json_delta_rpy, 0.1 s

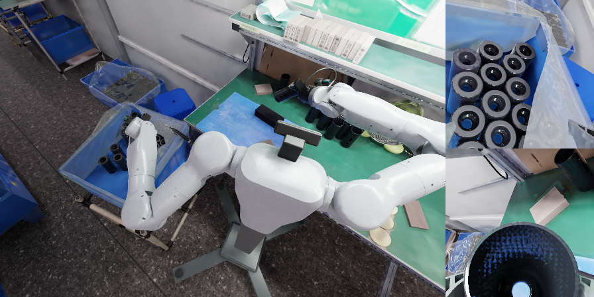R 485 45 258, 63 58 -52, 12 -73 -67, 52. L 139 682 90, 43 65 -63, 90 -23 38, 75. Camera -295 42 860, 51 23 -83, 40 -92 0

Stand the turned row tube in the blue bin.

{"right": {"position": {"x": -5.5, "y": 17.7, "z": 5.6}, "rotation": {"roll": 4.5, "pitch": -1.5, "yaw": 3.5}, "grip": 0.42}, "left": {"position": {"x": 20.0, "y": -17.7, "z": 10.4}, "rotation": {"roll": -1.3, "pitch": -3.8, "yaw": -2.7}, "grip": 0.92}}
